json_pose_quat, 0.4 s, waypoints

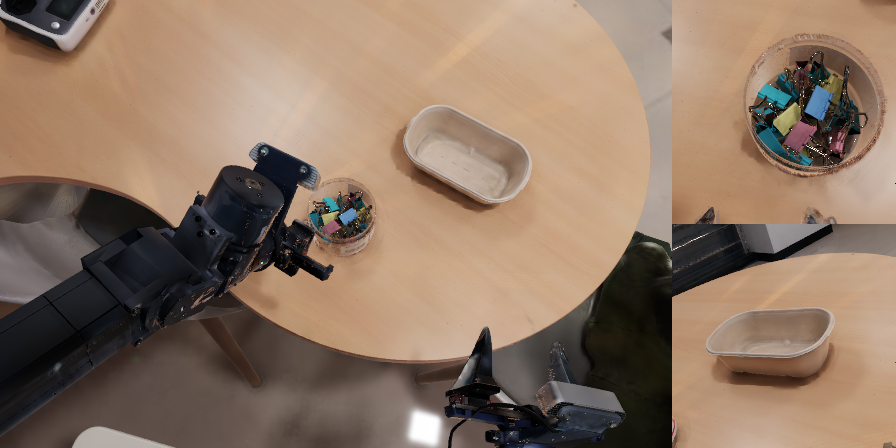R 302 -157 166, 98 16 -14, 11 -94 -33, 88. L 383 136 154, 61 -16 -78, -28 -96 -2, 30. Camera 168 8 760, 35 11 -93, 26 -96 -1
{"right": {"position": [0.302, -0.157, 0.166], "rotation": [0.165, -0.751, 0.068, -0.636], "gripper": 0.088}, "left": {"position": [0.383, 0.136, 0.154], "rotation": [0.039, 0.933, -0.134, 0.331], "gripper": 0.030}}

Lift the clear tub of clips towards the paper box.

{"right": {"position": [0.304, -0.152, 0.169], "rotation": [0.174, -0.747, 0.078, -0.637]}, "left": {"position": [0.385, 0.128, 0.151], "rotation": [0.044, 0.937, -0.142, 0.318], "gripper": 0.029}}
